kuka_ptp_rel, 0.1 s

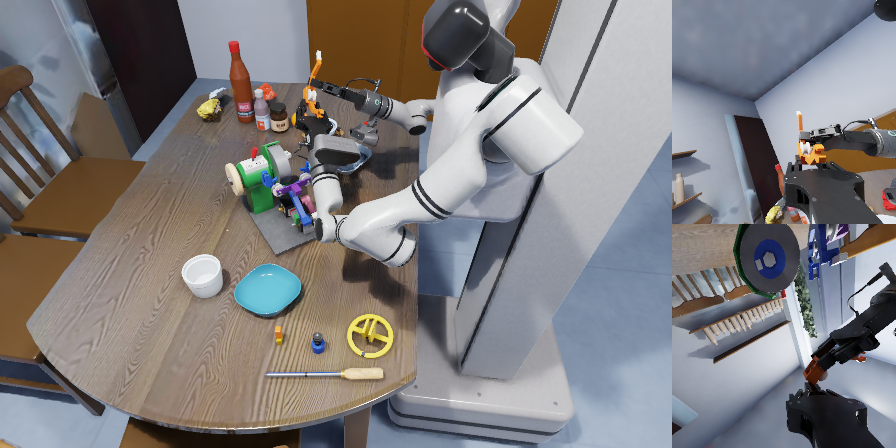R joints -20 114 -108 -79 -7 -65 223, 350 -189 338, 79 39 48, -56 78 28, 9. L joints -42 -116 150 49 151 -59 187, 353 -147 296, 31 -89 32, -81 -43 -40, 31. Camera 158 725 807, 11 -70 -71, -99 -15 -1

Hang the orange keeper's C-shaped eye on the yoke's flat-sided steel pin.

R: GRIP(0.0)
L: PTP_REL {A1 0.16, A2 0.24, A3 -0.02, A4 0.74, A5 -0.22, A6 0.53, A7 -0.10}
L: GRIP(0.0)
